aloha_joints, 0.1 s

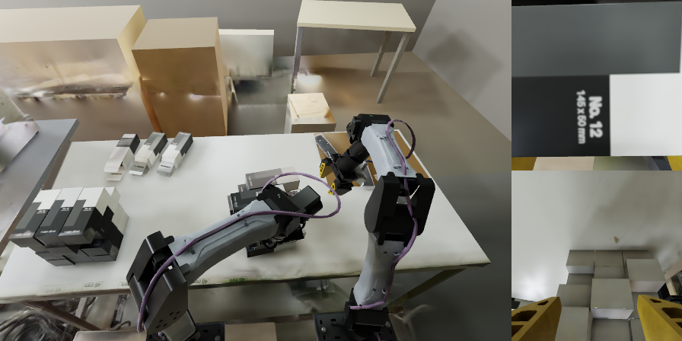R joints -9 117 112 -90 -24 71, 375 -220 179, -2 41 -91, -99 -14 -5, 60. L joints -58 95 82 -69 -18 -65, 218 -18 167, 34 6 -94, 14 -99 -1, 94. Camera -95 42 810, 65 -4 -76, -7 -100 -1
[-1.007, 1.657, 1.438, -1.213, -0.323, -1.126, 1.00, -0.153, 2.040, 1.951, -1.568, -0.418, 1.245, 0.64]

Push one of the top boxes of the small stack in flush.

[-1.014, 1.652, 1.435, -1.213, -0.321, -1.131, 1.00, -0.153, 2.040, 1.951, -1.568, -0.418, 1.245, 0.64]
